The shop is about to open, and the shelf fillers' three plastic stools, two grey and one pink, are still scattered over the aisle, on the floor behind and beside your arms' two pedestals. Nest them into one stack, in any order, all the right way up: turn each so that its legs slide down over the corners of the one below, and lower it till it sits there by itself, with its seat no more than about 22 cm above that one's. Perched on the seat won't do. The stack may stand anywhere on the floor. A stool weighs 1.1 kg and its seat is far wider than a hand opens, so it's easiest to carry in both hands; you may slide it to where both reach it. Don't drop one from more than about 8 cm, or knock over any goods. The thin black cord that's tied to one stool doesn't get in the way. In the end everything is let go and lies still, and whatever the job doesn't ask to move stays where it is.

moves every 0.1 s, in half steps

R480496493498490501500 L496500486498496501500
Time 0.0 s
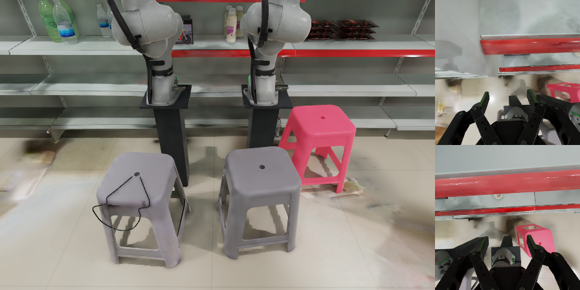C540 R574582628500590544600501498086e552566488 L415576632501586551600499500086e437568491

R457492486498480499500 L493500475494492502500
R426484472493464498500 L488502454490484503500
R402474458493450496500 L483502434487478505500
R389464440493440496500 L475500420483474507500
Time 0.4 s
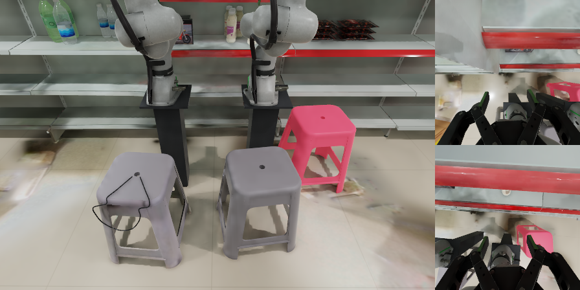C540 R564581625494591540599500514086e558567488 L414578627499588547600499505086e440570491

R386460429493434496500e580530496 L469500413483470507500e569542505
R392460419492430494500e579528500 L465502412481470505500e570532508
R399462415494430493500 L463504415479468506500
R407466415494430491500 L460508419478470504500
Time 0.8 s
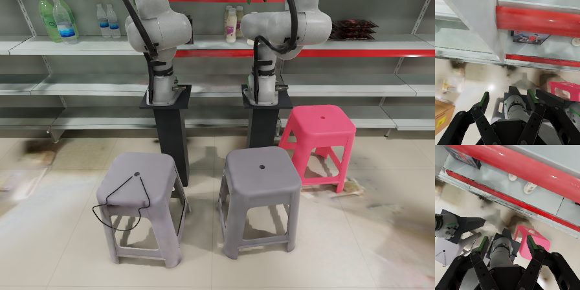C540 R547577615484593532589499546086e571570488 L409579616492592538598502517086e449574491

R414468415496430491500 L462508425476470502500
R420472416496430491500 L461510430475472498500
R424474416496430493500 L460510434474472496500
R427476418496430493500 L453510440473472493500
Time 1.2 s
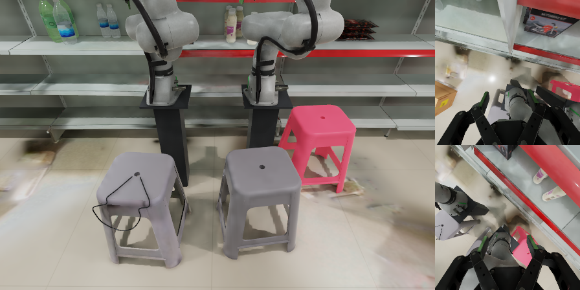C540 R535574604478595523567498574086e584571491 L404582607487595527595504530086e456573494

R427478418496428493500 L448510443473474491500e533432531
R430480415497428490500 L440516443469474485500e528414536
R433480410497430490500 L433520441468476481500
R440480404497430490500 L426524432467476478500
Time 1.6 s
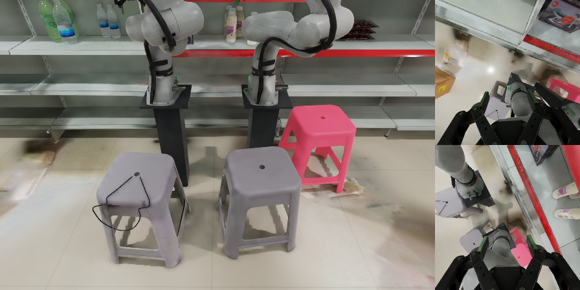C540 R524573591474595515538496593086e596571496 L396587600490598515591503541086e460567497

R444480399497430490500 L421528428467478476500
R453482392497430490500 L418532418466480474500
R462482388497430490500 L418536410466480472500
R474482385499430490500e572482562 L422538399468480471500
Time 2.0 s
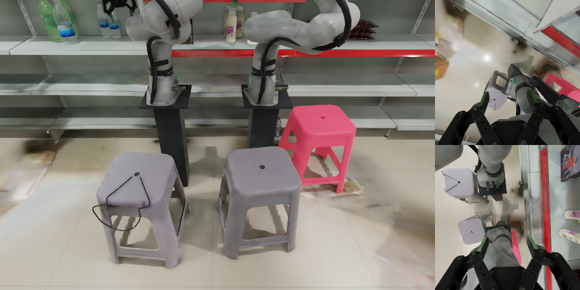C540 R517572576474596505504495600086e607570503 L385593590500600502586499551086e461555502

R484482382500430492500e572482568 L424540390470480471500
R494484384499430490500 L432542381472480472500
R503486385501430489500 L441544377474480474500
R511490392503432489500 L452544374475480476500
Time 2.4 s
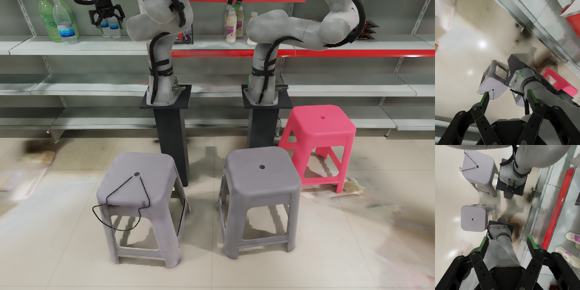C540 R516572559477597498470495595086e618570514 L375602574512599491580495560086e460545508

R516494396503434487500e550476574 L461544374476480479500
R519506398505434486500e549476576 L470548371478480481500
R521516397506434484500 L478550369479480483500
R524530394509434481500 L486554367481480482500
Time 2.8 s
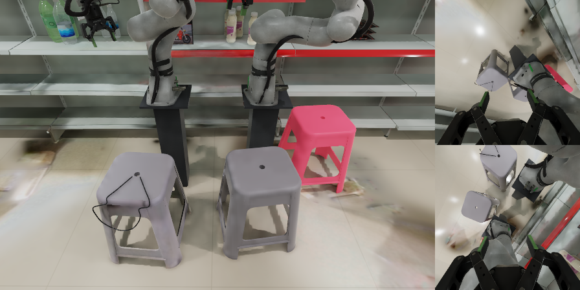C540 R518574544484599495440495580086e626569525 L371610557521596484572496570086e461541512

R525540392511434480500 L492556366483480484500
R530552393513436480500e531476579 L499560364484478486500
R534560394516436481500e530474583 L506564364486478487500
R540570394516436483500 L512568366489480488500
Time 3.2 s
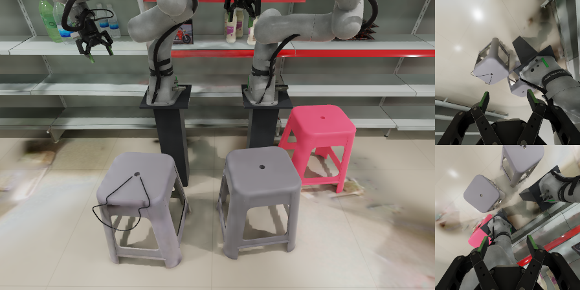C540 R523583528494600499418496557086e631568536 L372620537530593480562496578086e463538515

R543578398516436483500 L521570366489480488500
R544582406515436488500e518476586 L530572370491480490500
R539584413516438490500e513472581 L538574370492480492500
R541586419516436492500 L546576374494478493500
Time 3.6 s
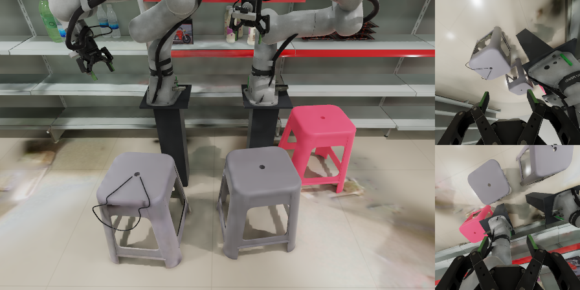C540 R531595514499600507404497528086e635567548 L378632519537591480552497585086e466538518

R544590422517434493500 L552576377497476495500
R545598428519430495500 L557578379499474496500
R546606432520426497500e498472565 L562580382499472496500
R545616436520426499500e498476563 L569582385497472497500
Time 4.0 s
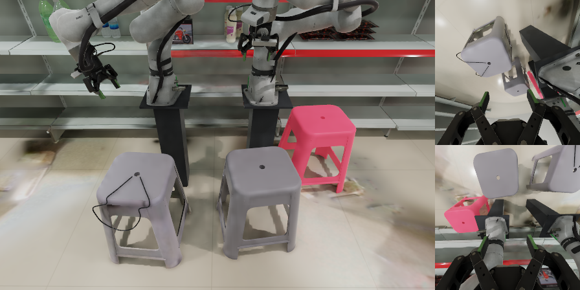C540 R539610503497598518400498493086e636566558 L387644502541590486538497592086e470538520

R548624438521424501500 L574584388497472497500
R550630439519428501500 L584586393497474497500
R550632439519430503500 L589586398497474497500
R550632437516438504500 L601586403498476499500
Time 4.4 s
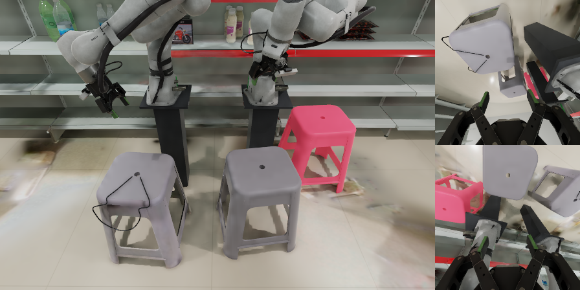C540 R547629495486596525410499457086e637566566 L401658488544589492524497597086e472541520

R551632435513444503500 L610584409498480499500
R555628426509458502500 L627582417498486499500
R558626421506466500500 L640582426500492500500
R562622413504476499500 L656580440
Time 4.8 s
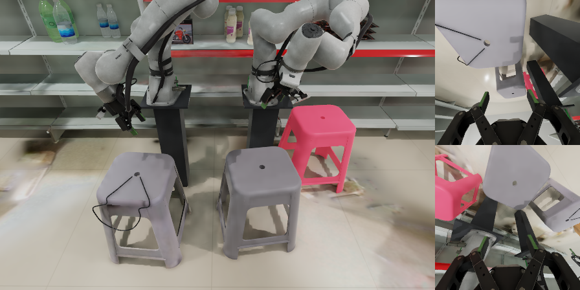C540 R556649486478594526421499438086e637569567 L421671477546588495515497599086e479544523

R564622407501484498500 L665580452505504503500
R568622397499490496500 L679580472507508504500
R570622390499494496500e496524408 L686580484512512505500
R577624383e495532402 L694580507514516505500
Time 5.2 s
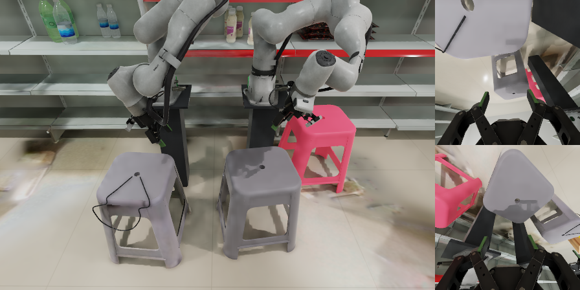C540 R566668474477594525427500432086e638573559 L450682473546589498517494598086e488547533

R583624377497500497500 L700580522516520506500
R590626371495500497500 L702578546520526505500
R591628366495500497500 L704578562522530505500
R584622372493500498500 L688570577521532503500
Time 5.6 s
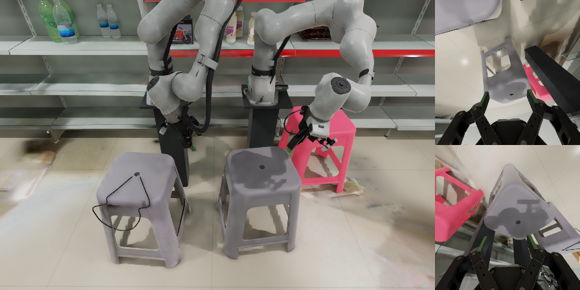C540 R581685458480595523429502430086e637578547 L482694482545589503527483595086e497550548

R578618378494502500500 L671564583519532501500
R563602393494502500500e476558415 L639550579516530500500
R556592405494502500500e473548420 L616542573514530498500
R545574420494502500500 L588530558510526497500
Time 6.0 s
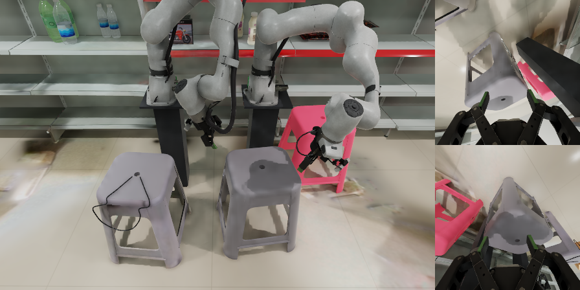C540 R592699446481596521429501429086e635585537 L504703496545589505538475589086e500552559

R538558432496504499500 L570522548508524498500
R527542445 L549512530505518497500
R517532456e481510459 L538506519503516497500e494490502
R510524466e486506469 L524500506501512498500
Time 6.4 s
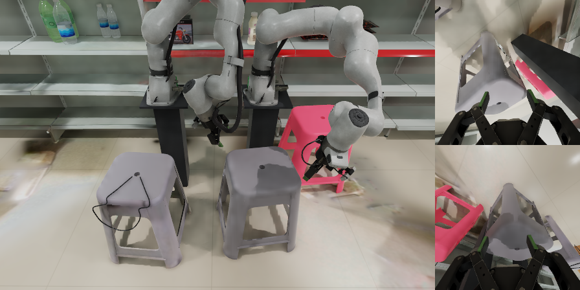C540 R596704440482596520429501430086e633587532 L510706503546589505544472585086e501552563

R502518475 L516498498501510498500
R501510481 L513496493499508498500
R500506484 L510496491499506498500
R500506485 L510496491499506498500
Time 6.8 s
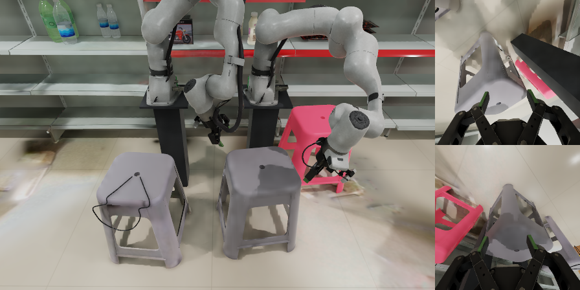C540 R596705439482596520429501430086e632588531 L511706503546589505545472585086e501552563

R500506485 L511496493499506498500
R499504488 L509498494499506498500
R499504490 L507498496
R498502494 L503500497
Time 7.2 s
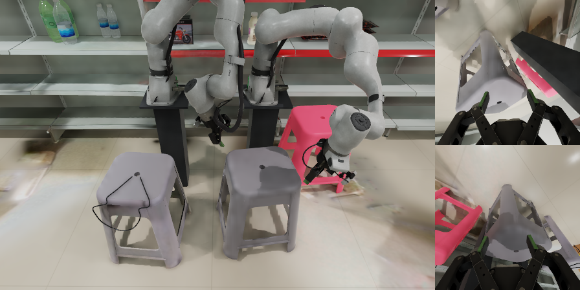C540 R596706437481596520428500431086e631588529 L512705502547588504547472584086e500551562

hold
hold
hold
hold
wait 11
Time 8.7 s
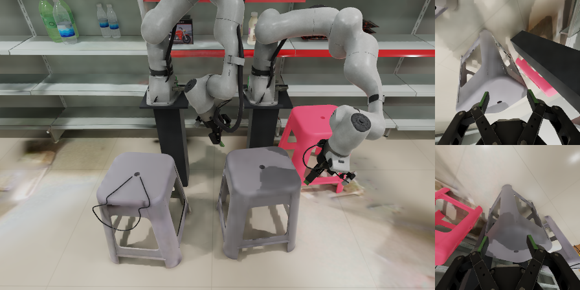C540 R597706437482596520428500430086e631588529 L512705502547588504547471583086e500551562

hold
R492526502 L495528497
R488554503 L491556496
R482592503 L485594491
R477620498498498499500e474552457 L480624489
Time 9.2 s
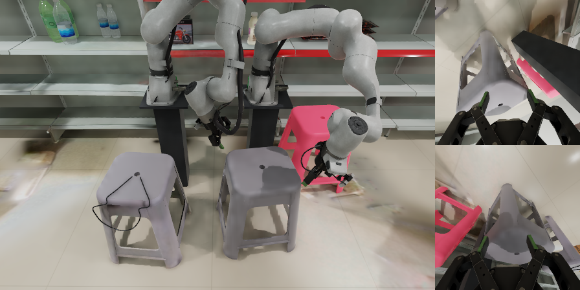C540 R595712439481596520428500430086e630590528 L512711502547588502548472583086e502556561

R472626495e468554450 L483632482502496499500
R472622495 L490628476502494499500
R470584504 L510596466501494498500
R468554511 L531564461
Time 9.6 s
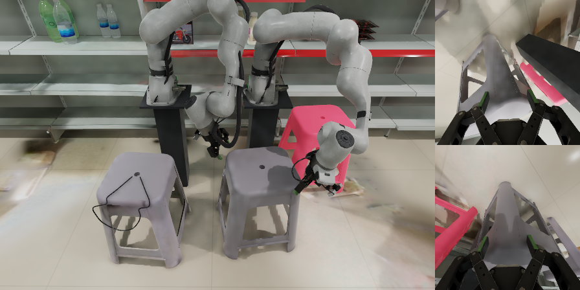C540 R590727441480596519428499431086e628596524 L510727500545589503547473584086e507570557

R477530516500494494500e489494482 L539536451501492498500e510560489
R483520523500488494500e493482487 L539520444501490498500e507548488
R501512527504476493500 L518512425503480503500
R515504535508468492500 L497510412504472507500
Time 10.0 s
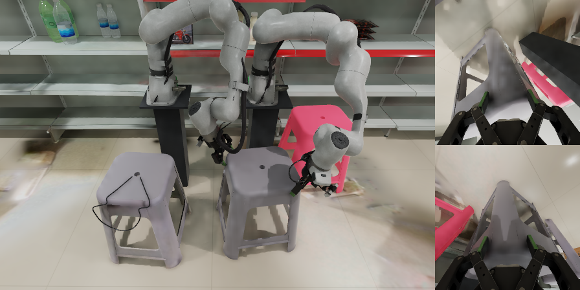C540 R588731442478596516433498426086e628596523 L514729493544590505542475587086e508576555

R526500543513460493500 L490508393503464510500
R528498551513456495500 L488508377501462510500
R522500560514454496500e514464521 L488508367497462511500
R514500569514454498500e515462525 L489510364497460511500
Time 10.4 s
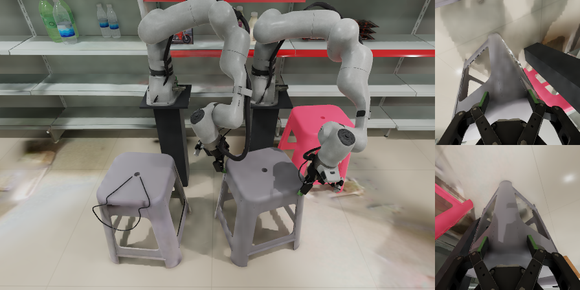C540 R594730445477596514450501413086e629594526 L511729480537592511527478593086e508582550

R504500578516452498500 L494510367495456512500
R500500500500500500500 L500500500500500500500
R500500500500500500500 L500500500500500500500
R492500494 L499500511501506498500
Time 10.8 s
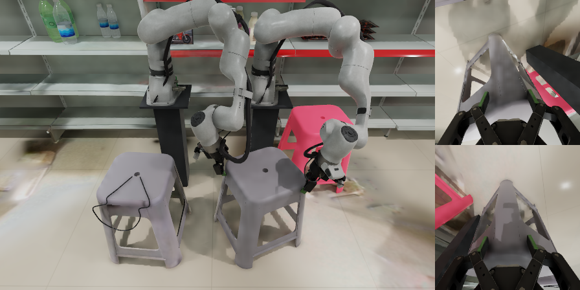C540 R597730448475596513458501409086e631592528 L511730478536593512524479595086e507583548

R493502496 L498498509
R495502497 L497496503
R495502497 L497494503
R495502497 L497494503
R495502497 L497494503
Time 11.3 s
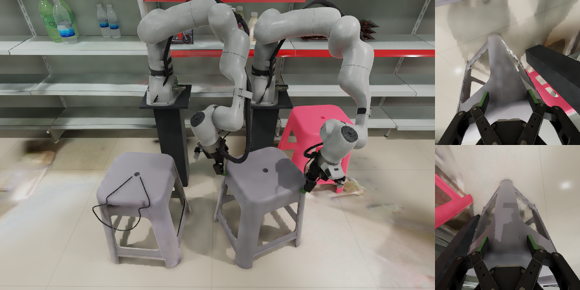C540 R596730448475596513458501409086e631592528 L511730478536592512525478594086e507583549

R495502497 L499494502
R495502497 L501494502
R495502497 L502494501
R495502497 L502494501
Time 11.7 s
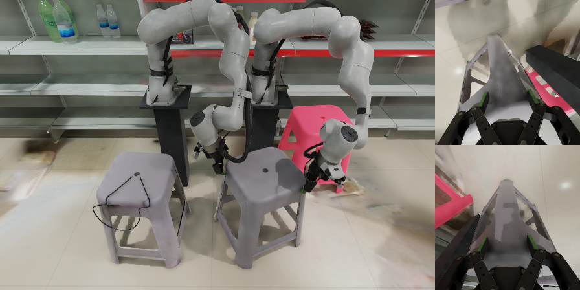C540 R596730448475596513458501409086e631592528 L510730479536592512525478594086e507583549

R495502497 L502494499
R495502497
R495502497
R495502497
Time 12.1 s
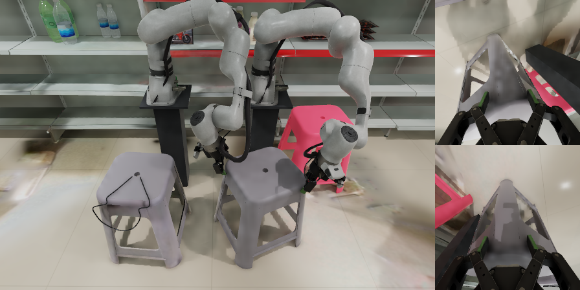C540 R596730448475596513458501409086e631592528 L511729479537592512525478594086e507582549

R495502497
R495502497
R495502497
R495502505504496499500 L497502482499494502500
R498502515508494498500 L495504464500488506500
R500502531510484497500 L493506436496478509500
R502502547514476496500 L490510414497468513500
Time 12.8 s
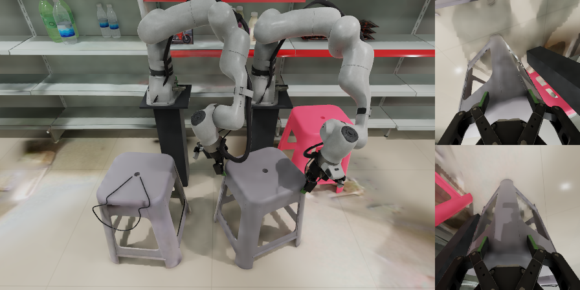C540 R596731448474596513461502408086e631591529 L510728475533594512521480596086e507583548

R503502565516464498500 L490516393495460514500
R501502582516458498500 L493518378495454512500
R494502597515452500500 L499522372492450510500
R485500609515450502500 L507524370492448508500
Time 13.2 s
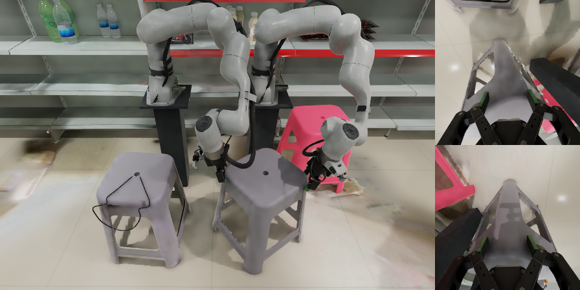C540 R599731454473596512482507402086e632589532 L508726461524596514503485599086e506589542

R473498617514448505500 L518526373490444509500e464564417
R461496620514448507500 L528526377490442509500e459562416
R450496625514448507500e519458555 L542528384488440509500
R500500500500500500500 L500500500500500500500
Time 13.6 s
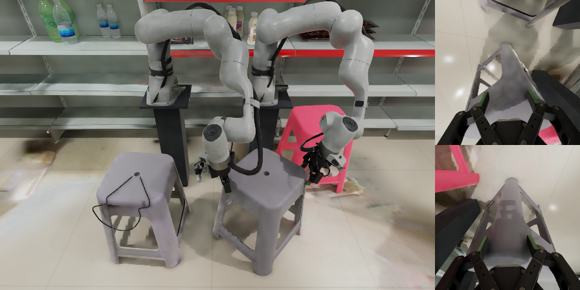C540 R600731463469595508503509400086e635587538 L508727446516598514480490597086e502594534

R500500500500500500500 L500500500500500500500
R499500490500506500500 L497500519
R500500494 L500500515
R501502496 L503500510
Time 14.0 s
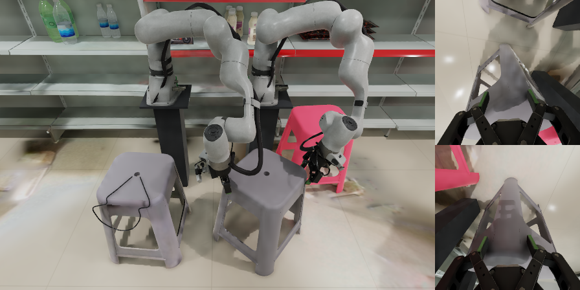C540 R600731463469595507503509400086e635586538 L508726447515598514480489597086e502594534

R501502496 L502500506
R501502496 L501502504
R501502496 L501502504
R501502496 L501504504
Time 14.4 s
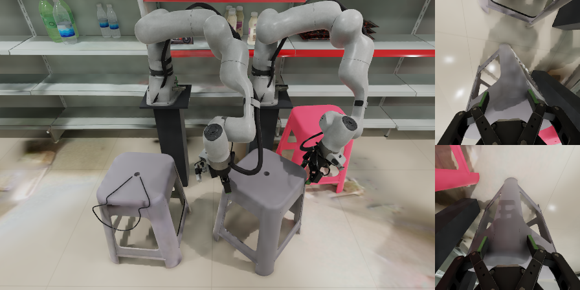C540 R600731463469595507503509400086e635586538 L508726447516598514481489598086e502593535

R501502496 L501504504
R501502496
R501502496
R501502496
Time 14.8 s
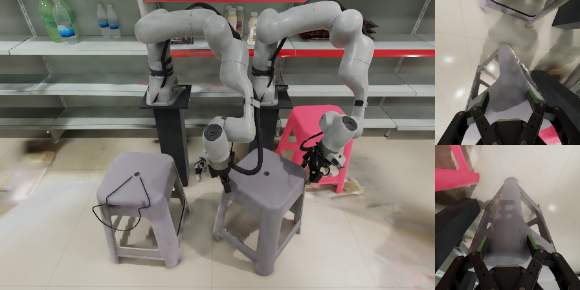C540 R600731463469595507503509400086e635586538 L508727448516598514481489598086e502593535

R501502496
R501502496
R515498494500508500500 L490502509503506495500
R529494492498512499500 L481506522506514492500
R547490492498518499500 L467508540509524487500
R561484494497522497500 L460508552510530485500
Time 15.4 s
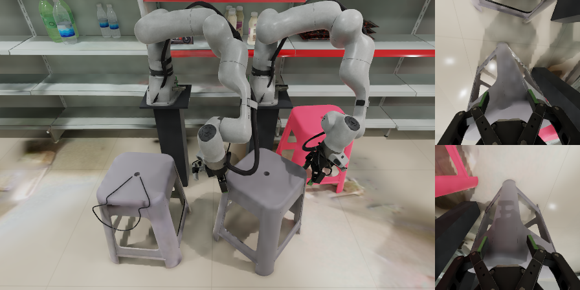C540 R604731461470595507498507400086e635586538 L505728451521597515489487599086e502592534

R551484474496520499500 L469504572512528482500
R537486453496518499500 L482498589512524482500e501444504
R515494422496514501500 L500492612512516482500e507438517
R494502398496512501500 L512486623512512482500
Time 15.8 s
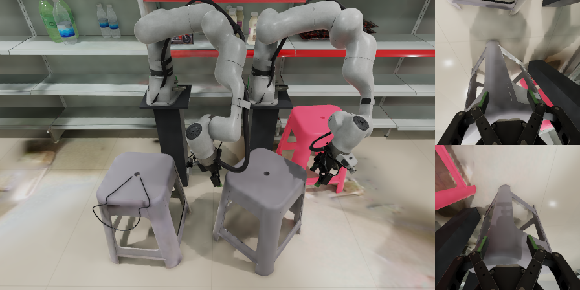C540 R609728454471596506491503400086e634587537 L503730464531593518500481598086e503587535

R481512381496510501500 L517484628510510485500
R475520374496508501500 L516482630509508485500
R464524394499512502500 L529484610506510490500
R455526417501514502500e456544427 L538488589502514493500
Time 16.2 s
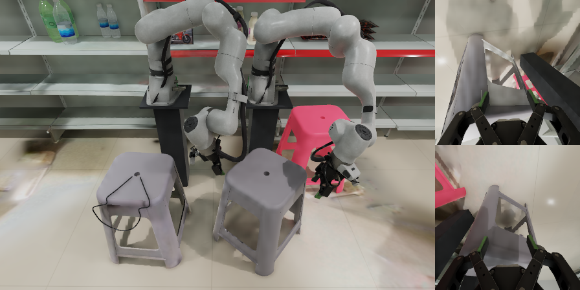C540 R604727437472596504486500401086e630591526 L507729482540589520504476597086e504579539

R445524442501518504500e458532436 L551490561501518498500
R439522458502520501500 L559492544500520500500
R453518477502520499500 L551494522499520504500
R465516493504518499500 L541496506499518504500
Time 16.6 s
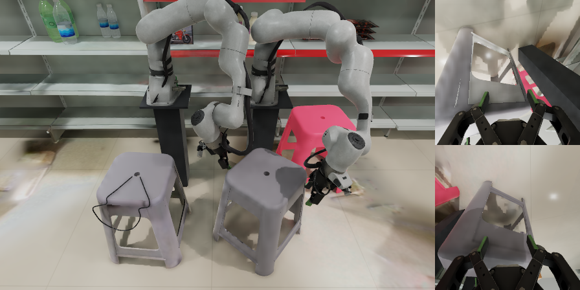C540 R593729430472596506477500403086e624593518 L517728489543589517511476596086e505575544

R492516519504510501500 L514498482499512504500
R516514537502502501500 L492502463499506504500
R530514552502494501500e519486526 L477504444497498503500e502528491
R533508562501488504500e526480535 L470506433493492504500e500536485
